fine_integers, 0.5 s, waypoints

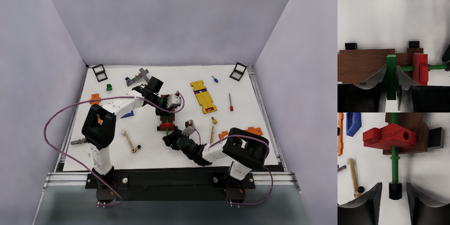R 208 7 34, 75 50 -43, 8 -72 -69, 40. L 328 1 98, 1 -71 -70, -100 2 -3, 14. Camera -184 -1 961, 51 1 -86, 0 -100 -1
20766,705,3410,-21630,3077,-10244,4049,32817,138,9760,17330,-17961,7566,1384

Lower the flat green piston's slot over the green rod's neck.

20767,717,3424,-21622,3076,-10241,0,32809,134,9763,17330,-17954,7563,0
